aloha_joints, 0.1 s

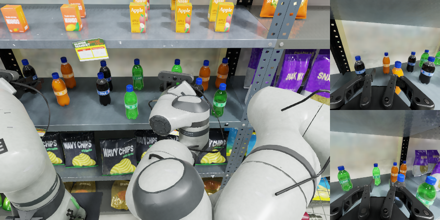R joints -46 -91 117 -156 16 187 97, 483 -103 156, 94 -30 -18, -30 -95 0, 50. L joints -55 -92 119 -149 36 191 78, 520 502 152, 94 -29 -18, -30 -95 0, 49. Camera -328 13 690, 76 -5 -64, -5 -100 2
[-0.952, -1.608, 2.084, -2.609, 0.626, 3.331, 1.366, 0.56, -0.799, -1.584, 2.035, -2.719, 0.280, 3.265, 1.686, 0.57]

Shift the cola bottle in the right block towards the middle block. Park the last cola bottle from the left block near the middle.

[-1.029, -1.613, 2.057, -2.539, 0.592, 3.403, 1.337, 0.56, -0.752, -1.569, 2.052, -2.759, 0.289, 3.243, 1.698, 0.56]
